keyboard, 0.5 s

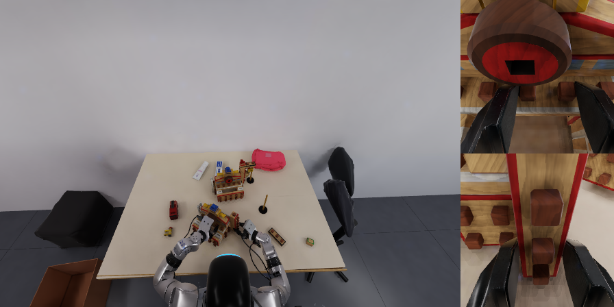R 39 964 394, -82 26 51, 53 -1 85, 31. L -79 911 385, 44 51 74, 85 1 -52, 45. Camera 1004, 0 72 70, 100 -1 0

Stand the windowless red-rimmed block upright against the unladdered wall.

R> a2 r3 j1 z15 L> d1 r1 l1 x45
